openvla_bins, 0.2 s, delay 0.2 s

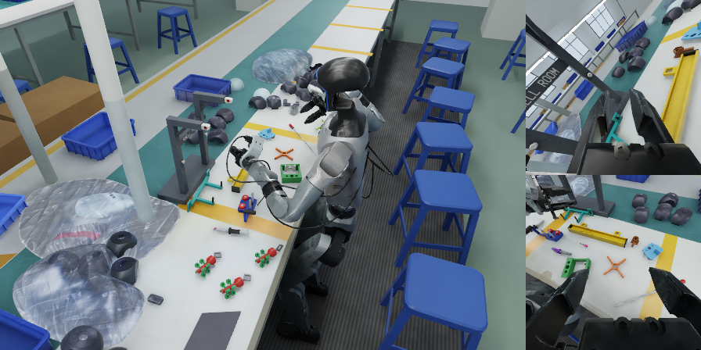R 163 -230 1426, -80 53 30, -8 -58 81, 82. L -101 -92 1310, -49 -45 74, 69 31 65, 24. Camera 893, 0 -78 -63

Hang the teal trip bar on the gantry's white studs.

128 128 128 128 128 128 255 116 153 118 145 116 84 75
